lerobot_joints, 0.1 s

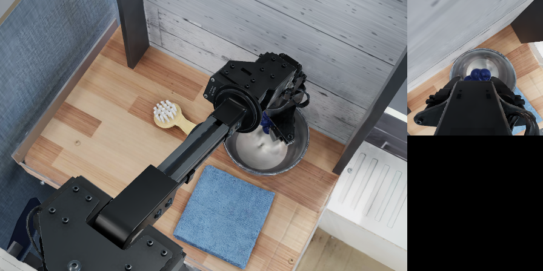R joints -6 21 3 4 55 26, 388 -34 83, 17 2 -99, -55 -82 -11, 40. Camera 80 -112 770, 33 18 -93, 49 -87 0
{"j1.pos": -6.2, "j2.pos": 21.3, "j3.pos": 3.3, "j4.pos": 3.6, "j5.pos": 55.0, "j6.pos": 26.1, "grip.pos": 78}

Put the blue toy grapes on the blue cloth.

{"j1.pos": -6.3, "j2.pos": 20.6, "j3.pos": 4.0, "j4.pos": 3.4, "j5.pos": 54.6, "j6.pos": 26.4, "grip.pos": 0}
